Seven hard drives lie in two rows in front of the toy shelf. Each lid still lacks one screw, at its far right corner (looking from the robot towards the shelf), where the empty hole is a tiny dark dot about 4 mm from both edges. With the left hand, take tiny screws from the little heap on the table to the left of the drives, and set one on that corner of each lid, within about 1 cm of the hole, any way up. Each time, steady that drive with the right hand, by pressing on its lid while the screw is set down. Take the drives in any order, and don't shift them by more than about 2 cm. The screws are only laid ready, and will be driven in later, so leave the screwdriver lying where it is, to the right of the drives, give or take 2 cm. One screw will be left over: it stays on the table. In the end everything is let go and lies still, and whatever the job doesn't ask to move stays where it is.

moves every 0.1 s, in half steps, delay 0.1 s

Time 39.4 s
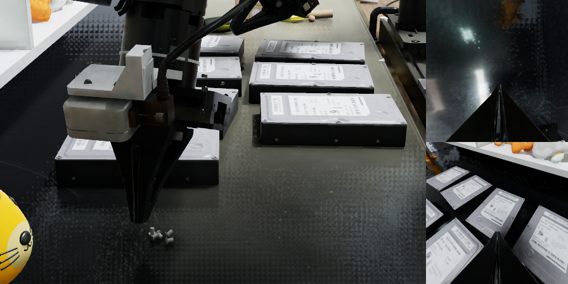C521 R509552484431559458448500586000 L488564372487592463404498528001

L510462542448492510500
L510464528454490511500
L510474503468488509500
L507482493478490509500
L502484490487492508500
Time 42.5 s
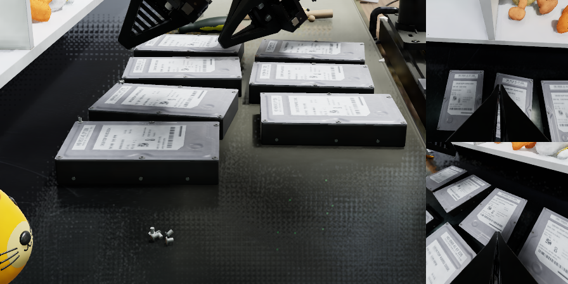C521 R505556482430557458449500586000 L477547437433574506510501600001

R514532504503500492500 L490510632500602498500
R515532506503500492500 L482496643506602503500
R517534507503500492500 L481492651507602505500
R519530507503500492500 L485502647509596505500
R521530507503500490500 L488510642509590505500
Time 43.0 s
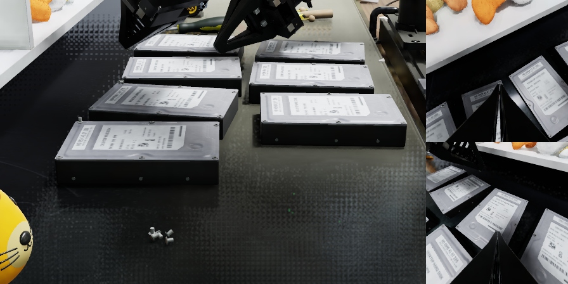C521 R504557482429556458449500586000 L475552458448577537561502579001

R523528510503500490500 L492514618510574503500
R523528510503500490500 L495512596509560505500
R521528507503500490500 L500502565510540503500
R521528507503500490500 L500494542510526503500
R519522507503500492500 L497488530510518503500
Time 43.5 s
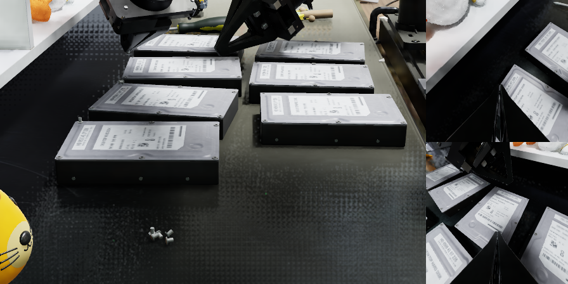C521 R505559482430558458449500586000 L474557475464576553584502554001

R514514504 L496488526508514503500
R512512504 L494488523508512501500
R512512504 L494488523508510501500
R510510503 L497492518508508501500
R510510503 L500496510504506501500
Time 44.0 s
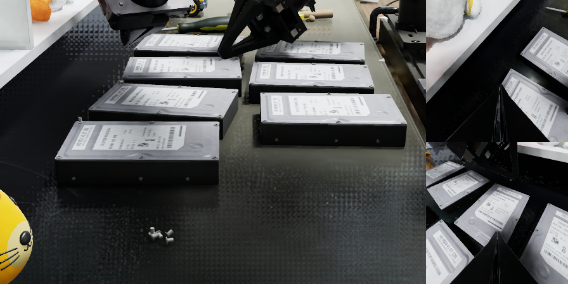C521 R505559483430558459449500586000 L473555477466575557587501550001

R510510503 L499500506
R510510503 L497498504
R508510501
R508510501
R508510503
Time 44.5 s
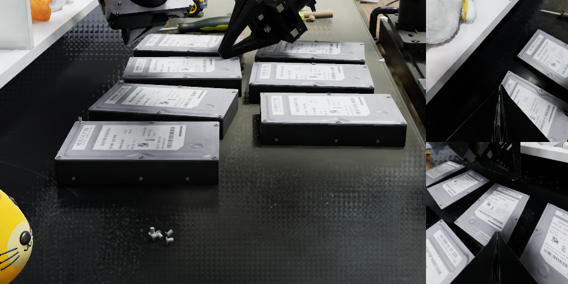C521 R506559483430558459449500586000 L473555479467574559588501548001

R508510503 L499502518
R508510503 L500506536
R508510503 L504514551502498502500
R508510503 L504520553
R508510503 L499528532498492498500
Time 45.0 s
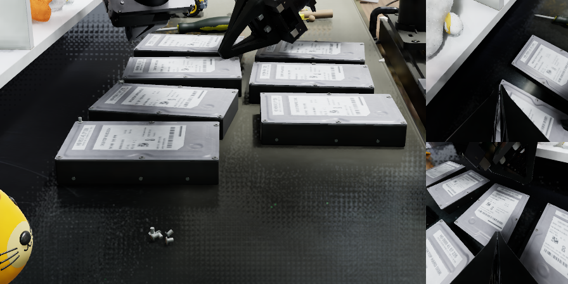C521 R506559483430558459449500586000 L474556486468572561589502545001

R508510503 L496530514497490495500
R508510503 L492524499496490497500
R508510503 L492518497498492498500
R508510503 L492510497498492500500
R508510503 L494506497498494500500
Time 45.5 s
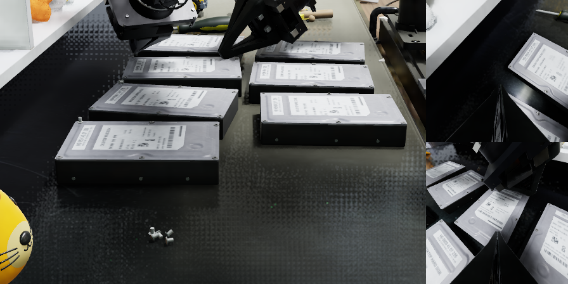C521 R506559483430558459449500586000 L474561489468573560589501546001

R508508503 L494504497498494500500
R506508503 L496502497
R506508503 L496504497498494500500
R506508503 L497504495498494500500
R506508503 L497504495
R506508503 L498502498
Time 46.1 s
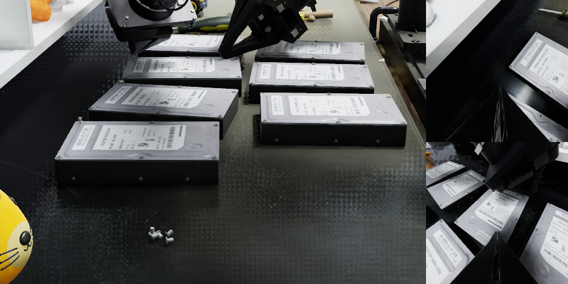C521 R506559483430558459449500586000 L474561489467574559588501547001

R506508503
R506508503
R504506503
R504506503 L500502500500500500523
R506508503 L500500500500500500523
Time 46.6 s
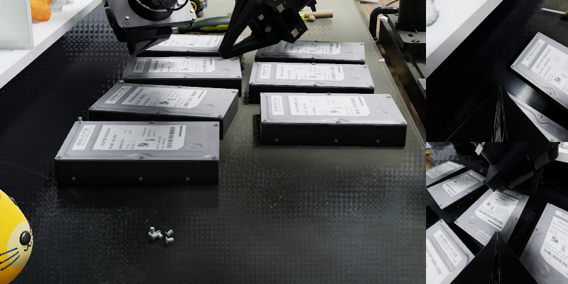C521 R506559483430558459449500586000 L474561489467574558587501549006

R504506503 L502500500500500500512
R506508503
R506508503 L498482500504500503500
R506508503 L496464501505500507500
R506508503 L493446505509500509500
R506508503 L489428506510500512500
R502494500498500502500 L496410475510500512500
R498480500497500506500 L501396441510500512500
